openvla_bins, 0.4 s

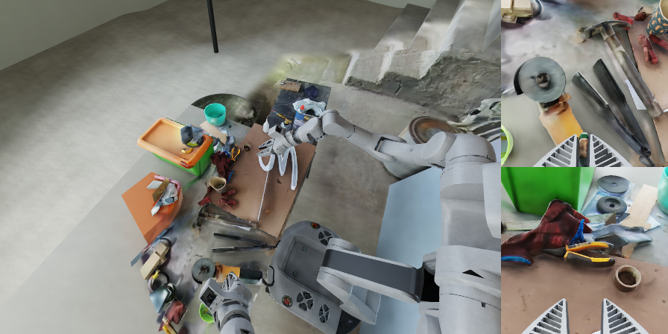R 51 -84 1101, -65 22 73, 25 -84 48, 32. L -70 375 696, -15 9 98, 61 -78 17, 9. Camera 1007, 0 -52 -85

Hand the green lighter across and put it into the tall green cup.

118 95 162 118 157 139 73 113 160 114 105 107 111 9
